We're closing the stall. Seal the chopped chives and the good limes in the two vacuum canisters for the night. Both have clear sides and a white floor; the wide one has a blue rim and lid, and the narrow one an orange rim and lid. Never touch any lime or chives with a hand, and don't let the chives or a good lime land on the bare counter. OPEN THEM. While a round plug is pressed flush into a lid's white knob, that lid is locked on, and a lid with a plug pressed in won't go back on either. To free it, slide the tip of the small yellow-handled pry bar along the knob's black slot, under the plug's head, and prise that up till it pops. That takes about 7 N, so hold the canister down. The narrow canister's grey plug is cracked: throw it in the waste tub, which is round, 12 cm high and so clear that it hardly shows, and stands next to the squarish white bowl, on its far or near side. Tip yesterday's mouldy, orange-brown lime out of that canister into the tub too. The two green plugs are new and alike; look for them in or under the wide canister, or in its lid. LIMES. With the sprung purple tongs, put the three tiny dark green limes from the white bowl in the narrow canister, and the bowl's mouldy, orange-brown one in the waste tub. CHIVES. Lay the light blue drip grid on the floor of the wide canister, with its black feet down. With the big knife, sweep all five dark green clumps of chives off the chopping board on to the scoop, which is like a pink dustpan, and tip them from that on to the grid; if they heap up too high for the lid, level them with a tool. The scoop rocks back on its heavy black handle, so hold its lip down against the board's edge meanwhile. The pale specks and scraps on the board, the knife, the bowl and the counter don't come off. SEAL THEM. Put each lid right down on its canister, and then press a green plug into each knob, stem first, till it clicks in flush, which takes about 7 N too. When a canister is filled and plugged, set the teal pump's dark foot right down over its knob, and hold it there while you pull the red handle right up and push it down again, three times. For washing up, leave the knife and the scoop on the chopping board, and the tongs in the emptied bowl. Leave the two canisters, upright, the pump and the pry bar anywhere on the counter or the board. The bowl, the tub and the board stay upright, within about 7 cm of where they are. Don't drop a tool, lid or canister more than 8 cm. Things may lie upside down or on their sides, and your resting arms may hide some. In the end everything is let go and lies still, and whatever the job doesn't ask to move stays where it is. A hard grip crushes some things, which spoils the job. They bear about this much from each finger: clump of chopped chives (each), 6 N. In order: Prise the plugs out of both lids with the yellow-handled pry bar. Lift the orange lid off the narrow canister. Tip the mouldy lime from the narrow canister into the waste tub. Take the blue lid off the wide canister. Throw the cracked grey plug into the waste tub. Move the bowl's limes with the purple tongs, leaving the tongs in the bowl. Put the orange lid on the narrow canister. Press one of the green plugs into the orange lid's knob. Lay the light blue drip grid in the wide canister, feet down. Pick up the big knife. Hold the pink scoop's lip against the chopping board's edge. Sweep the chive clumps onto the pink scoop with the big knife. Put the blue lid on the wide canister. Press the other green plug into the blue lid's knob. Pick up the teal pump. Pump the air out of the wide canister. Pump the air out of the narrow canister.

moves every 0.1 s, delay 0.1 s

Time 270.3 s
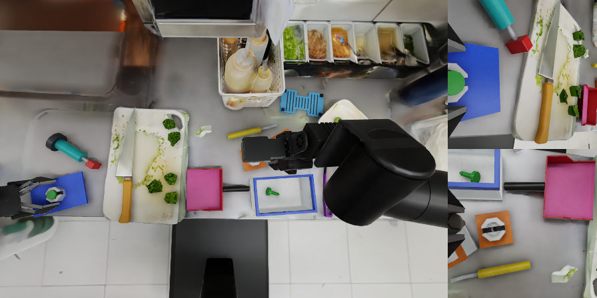C582 R538642262482598499496500600024e613573223 L382670241574565518524500403061e373579193

R530479496501510501490
R532483495501511501490
R522489496501508501490
R524493496501507501490
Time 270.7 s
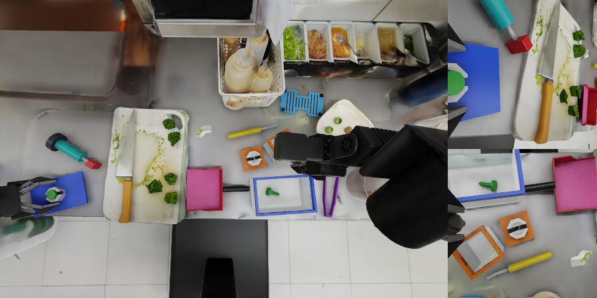C582 R550634259480598503511500599024e621569212 L382670241574565518524500403061e373579193

R530494494501509501490
R530494495501509500490
R529496494500508501490
R532497493501509501490
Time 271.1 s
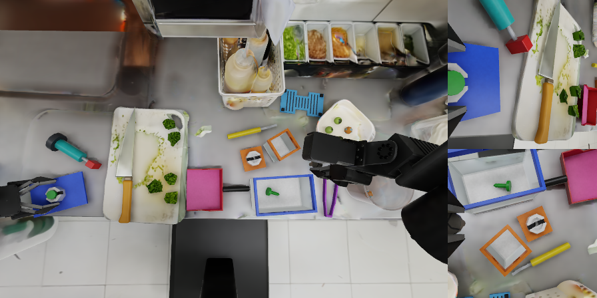C582 R561632256480598505522499598024e627566202 L382670241574565518524500403061e373579193

R532498495501509500490
R530498494500508501490
R533499493500509501490
R530499495501508500490
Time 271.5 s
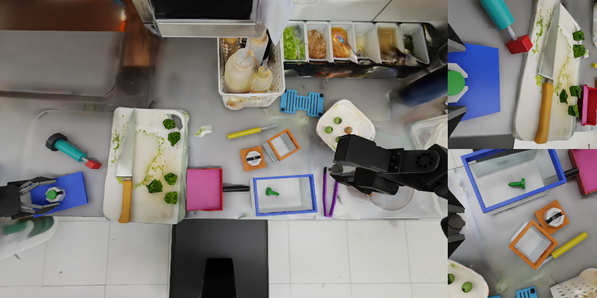C582 R574632253479597508534500594024e631561189 L382670241574565518524500403061e373579193

R530499495501508500490
R533499493501509501490
R530499494500509500490
R530500494500509500490
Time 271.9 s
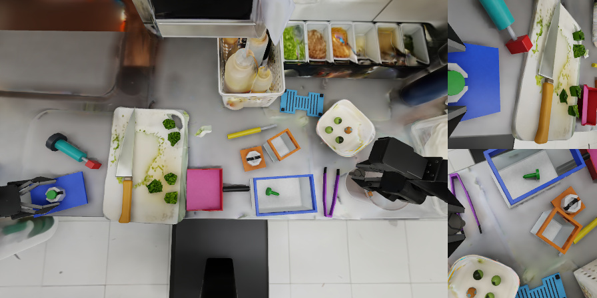C582 R587632250480597511545499589024e633555176 L382670241574565518524500403061e373579193

R532500493500509501490
R537500492500510501490
R536501492500510501490
R536502492500511500490e496482480
